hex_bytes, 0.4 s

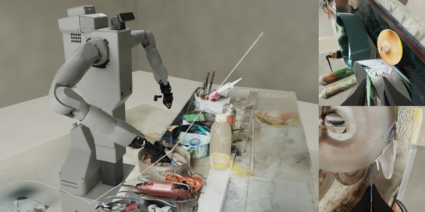R 55 826 1400, 80 59 4, 59 -80 2, 2. L 75 757 2063, 15 52 -84, -9 85 52, 21. Camera 907, 0 34 94, 100 0 0

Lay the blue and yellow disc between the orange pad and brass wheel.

76480870793B8217C9FFF800800800800800800C03
